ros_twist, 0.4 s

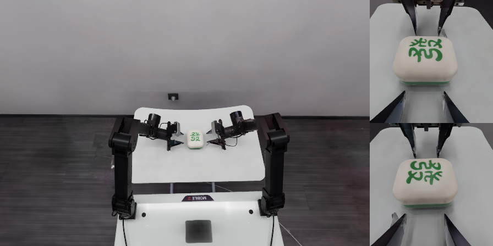R 366 -83 45, -1 86 -51, 100 0 -1, 50. L 363 68 45, 0 -87 -50, -100 -1 2, 50. Camera -105 47 1052, 49 0 -87, -2 -100 -1

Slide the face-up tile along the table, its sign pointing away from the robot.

right_twist: {linear: {x: 0.002, y: -0.123, z: 0.201}, angular: {x: 0.00, y: 0.00, z: -0.01}}
right_gripper: {position: 0.088}
left_twist: {linear: {x: 0.000, y: 0.124, z: 0.200}, angular: {x: -0.01, y: 0.00, z: 0.00}}
left_gripper: {position: 0.088}
